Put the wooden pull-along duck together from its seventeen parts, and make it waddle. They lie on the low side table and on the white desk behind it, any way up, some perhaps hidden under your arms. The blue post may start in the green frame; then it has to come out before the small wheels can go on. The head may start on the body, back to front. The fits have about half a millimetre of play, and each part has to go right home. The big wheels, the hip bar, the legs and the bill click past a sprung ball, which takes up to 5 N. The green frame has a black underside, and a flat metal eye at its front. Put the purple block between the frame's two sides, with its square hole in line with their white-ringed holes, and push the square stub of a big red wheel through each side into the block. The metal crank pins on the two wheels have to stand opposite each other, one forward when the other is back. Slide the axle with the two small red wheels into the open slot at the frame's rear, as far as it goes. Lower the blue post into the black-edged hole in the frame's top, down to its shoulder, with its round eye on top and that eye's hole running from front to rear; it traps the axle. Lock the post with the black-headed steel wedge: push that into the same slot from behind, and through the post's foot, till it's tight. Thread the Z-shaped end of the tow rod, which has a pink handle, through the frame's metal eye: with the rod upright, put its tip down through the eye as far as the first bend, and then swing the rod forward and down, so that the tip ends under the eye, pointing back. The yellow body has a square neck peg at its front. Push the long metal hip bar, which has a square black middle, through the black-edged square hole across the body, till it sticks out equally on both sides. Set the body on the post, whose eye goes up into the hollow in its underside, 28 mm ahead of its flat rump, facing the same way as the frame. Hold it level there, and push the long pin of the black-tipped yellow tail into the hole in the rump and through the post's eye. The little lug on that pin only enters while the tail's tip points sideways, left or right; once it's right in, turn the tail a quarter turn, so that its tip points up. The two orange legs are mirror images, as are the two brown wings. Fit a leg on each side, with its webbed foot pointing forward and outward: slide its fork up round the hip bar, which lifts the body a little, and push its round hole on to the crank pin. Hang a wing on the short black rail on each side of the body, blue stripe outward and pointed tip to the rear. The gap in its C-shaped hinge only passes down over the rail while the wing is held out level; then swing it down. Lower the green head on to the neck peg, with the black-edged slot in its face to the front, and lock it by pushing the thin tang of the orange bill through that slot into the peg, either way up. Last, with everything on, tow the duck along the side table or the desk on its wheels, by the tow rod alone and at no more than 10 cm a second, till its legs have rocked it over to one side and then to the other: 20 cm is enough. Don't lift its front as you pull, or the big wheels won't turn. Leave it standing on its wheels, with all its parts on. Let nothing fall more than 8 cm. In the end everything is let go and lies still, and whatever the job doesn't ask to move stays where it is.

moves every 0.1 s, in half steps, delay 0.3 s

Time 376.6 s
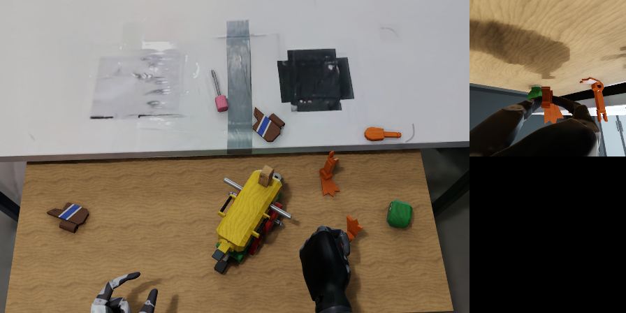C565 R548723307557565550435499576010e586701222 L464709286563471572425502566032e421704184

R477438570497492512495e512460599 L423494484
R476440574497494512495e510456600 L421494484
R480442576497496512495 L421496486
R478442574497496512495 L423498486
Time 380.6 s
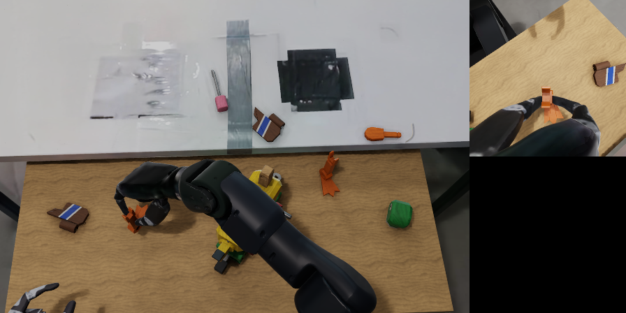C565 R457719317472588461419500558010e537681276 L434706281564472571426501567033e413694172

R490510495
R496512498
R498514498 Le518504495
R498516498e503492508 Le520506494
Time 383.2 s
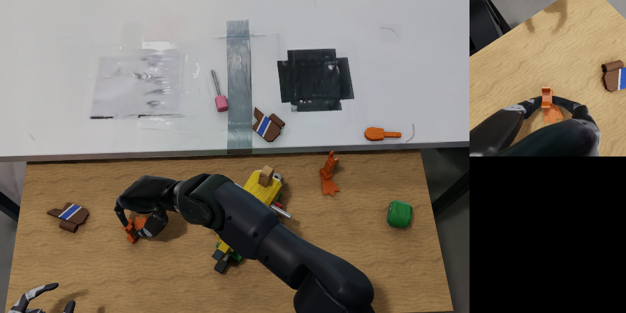C565 R455728316472587460418500558010e536680277 L434706281564472572426501567033e417695171

R500502500500500500517
R500502500500500500517
R500502500500500500512
hold
hold
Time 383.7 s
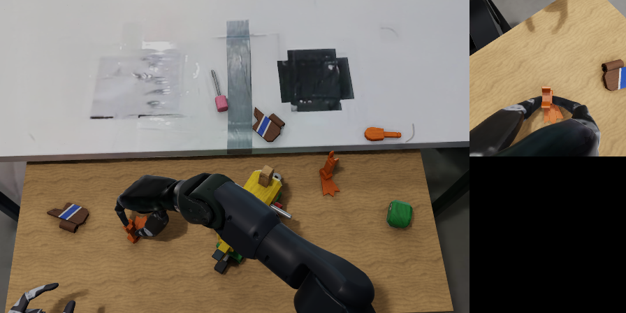C565 R455729316472587460418500558013e537680277 L434706281564472572426501567033e417695171

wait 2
R507478508
R511456517
R518442525
R518438531
R522432528504500500500
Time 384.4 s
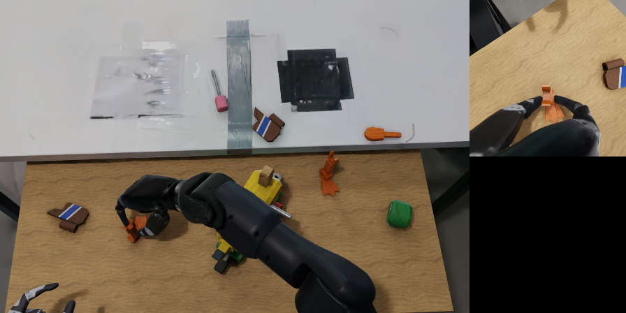C565 R456727316472587460418500558016e537679278 L434706281564472572426501567033e417695171

R526424526506500498500
R538408521512500495505
R548396520515500493505
R564396523521498490506
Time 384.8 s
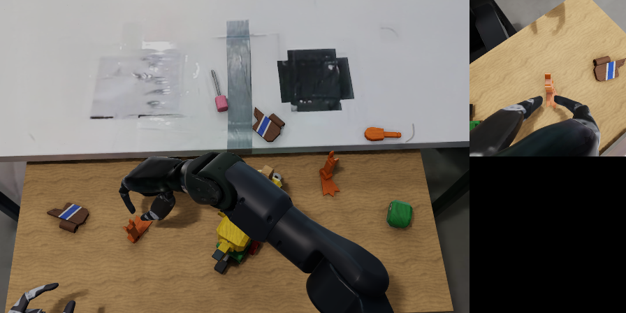C565 R460716321472588461419500558016e542675282 L434706281564472572426501567033e417695171

R574404528525500486505
R587416531529502482507
R593424531531504480506
R588442527527506480507
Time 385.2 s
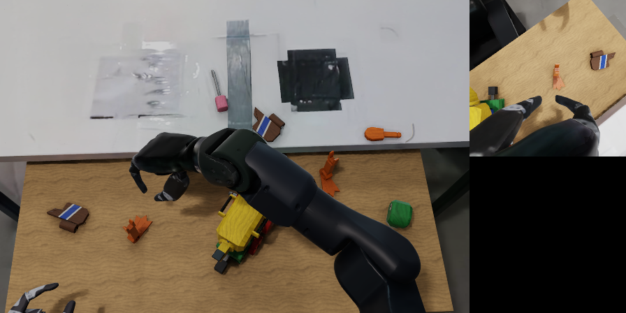C565 R469699324478593469418499558020e551668286 L434706281564472572426501567033e417695171

R580456524525508482506
R570466519521506484505
R569476517521508482506
R576482520521510480506
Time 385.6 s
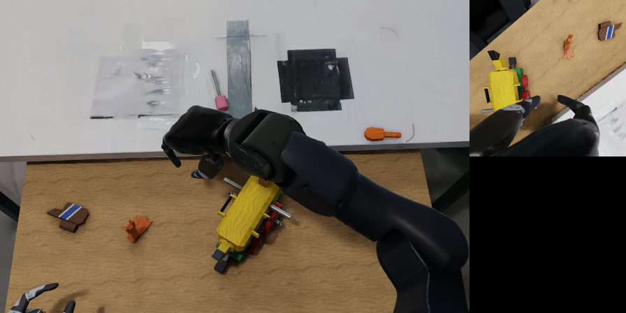C565 R485686330489599487420499560025e563660289 L434706281564472572426501567033e417695171

R565488515517508483500
R565496515517510483506
R569502517519512481505
R559506511515512483500
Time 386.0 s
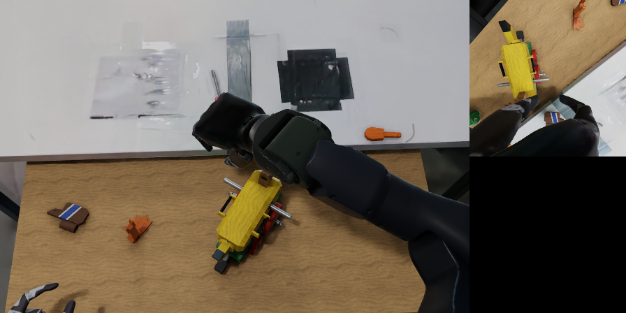C565 R498682333500600502423499564029e572655289 L434706281564472572426501567033e417695171

R561512511513512481505
R565518513514514479505
R557518510513512483500e517524485
R555528508511514483500e512538479
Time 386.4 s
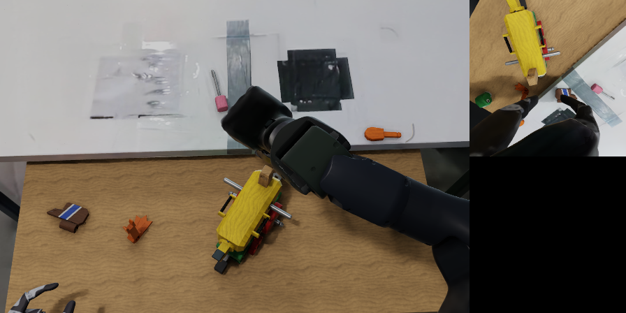C565 R510682337513598514429499570032e578653287 L434706281564472572426501567033e417695171

R557538508511516483500
R546536502507512485500
R546542502507514485500
R557546510511518483500e500554472
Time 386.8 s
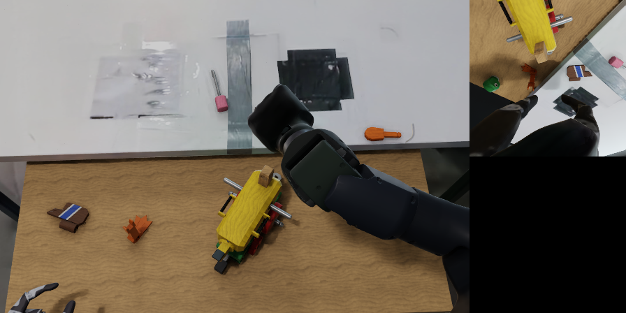C565 R522684341527593523436500577034e582656285 L434706281564472572426501567033e417695171

R555550506507516483500e496564468
R544566501503516486500
R538568503505516486500
R536566503505514488500e483562465
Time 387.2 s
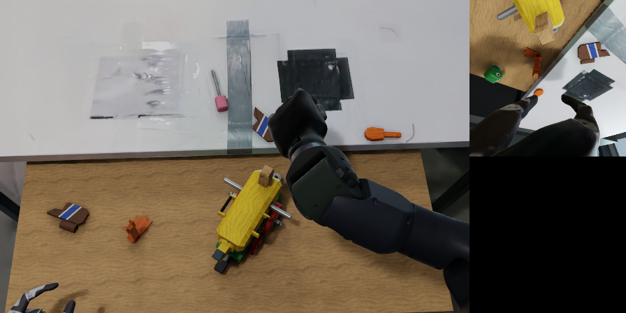C565 R532690344540587528444499583034e583662281 L434706281564472572426501567033e417695171

R520548498502508494500e481558467
R512548493498506498500
R510542499500506496500
R512538501500506496500e478544474
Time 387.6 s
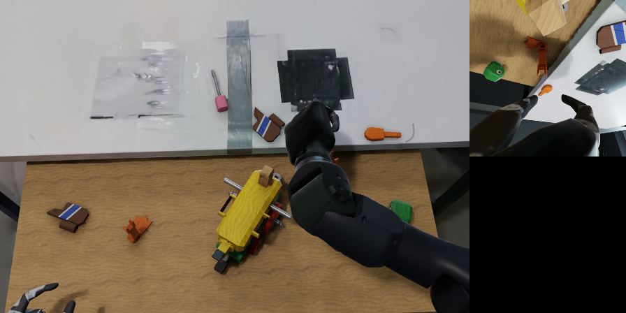C565 R540700346552581528453500588034e581671276 L434706281564472572426501567033e417695171

R508532499500504498500e476546470
R504534494498504500500
R506528494
R504520498500502498500e482528479
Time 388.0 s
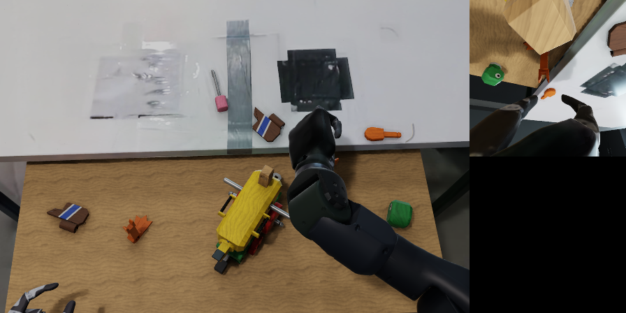C565 R543706347556578528455500590034e578678272 L434706281564472572426501567033e417695171

R506518500e478532478
R502524496498504500500
R504522496
R500512498
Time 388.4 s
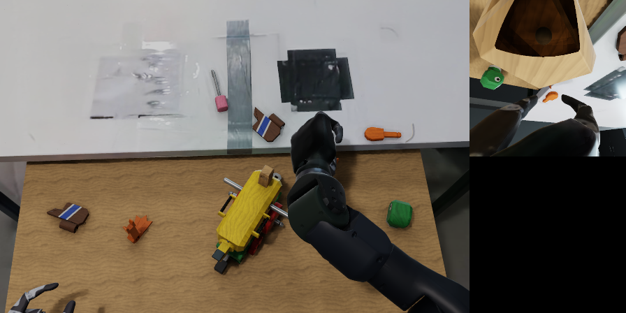C565 R545710347557577528457500590034e576683269 L434706281564472572426501567033e417695171

R500504500e491510493
Re491510493
R498504498
R498504498
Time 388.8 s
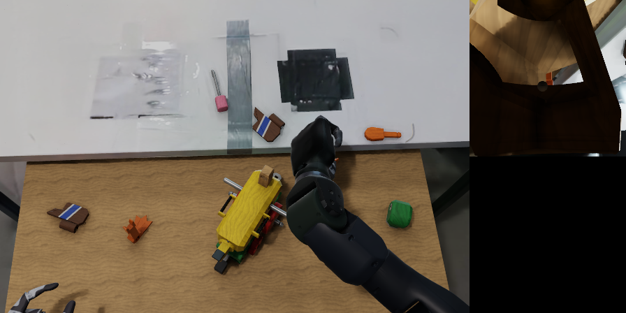C565 R545712347558577526458501591034e574686267 L434706281564472572426501567033e417695171

hold
hold
hold
hold
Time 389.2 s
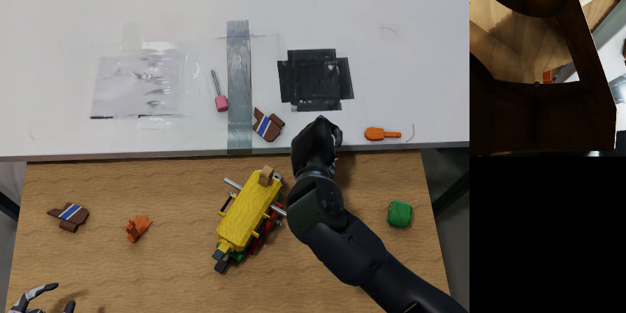C565 R545713347558577526458501591034e573687266 L434706281564472572426501567033e417695171

R506512502
R512522503
R516526503502502500500
R514524503e493516483
R512520501e491516485
R508520497
R506516500
